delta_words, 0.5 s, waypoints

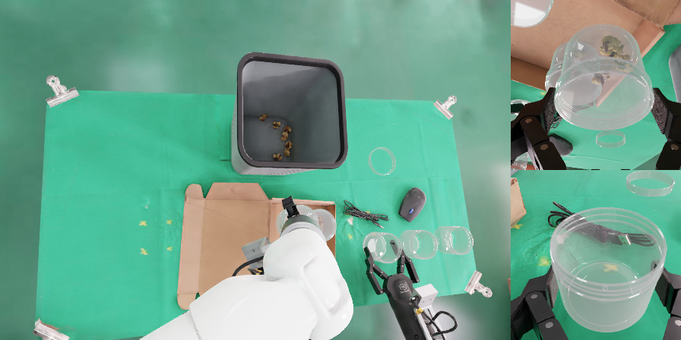R 529 824 -49, -21 31 93, 98 0 22, 79. L 254 703 8, 32 93 15, -42 0 91, 83. Camera 850, 21 96 18, 98 -21 0

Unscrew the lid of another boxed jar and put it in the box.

R away 1 tipaway 0 open 18 L right 0 close 17
